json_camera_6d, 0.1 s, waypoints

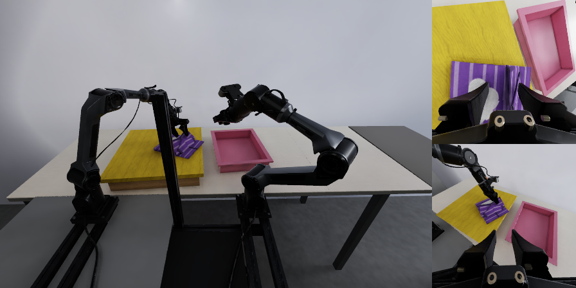R 33 -94 744, -44 18 88, 83 -28 48, 31. L -183 -54 1016, 38 72 59, 89 -10 -45, 59. Camera 622, 0 -86 -52
{"right": {"position": [0.033, -0.094, 0.744], "rotation": [-0.334, -0.942, 0.026, 0.833, -0.283, 0.476], "gripper": 0.031}, "left": {"position": [-0.183, -0.054, 1.016], "rotation": [0.268, -0.692, 0.670, 0.886, -0.095, -0.453], "gripper": 0.059}}

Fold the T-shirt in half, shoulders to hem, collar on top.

{"right": {"position": [0.033, -0.093, 0.744], "rotation": [-0.342, -0.939, 0.027, 0.828, -0.288, 0.481], "gripper": 0.032}, "left": {"position": [-0.159, -0.045, 1.008], "rotation": [0.284, -0.691, 0.665, 0.872, -0.103, -0.479], "gripper": 0.061}}
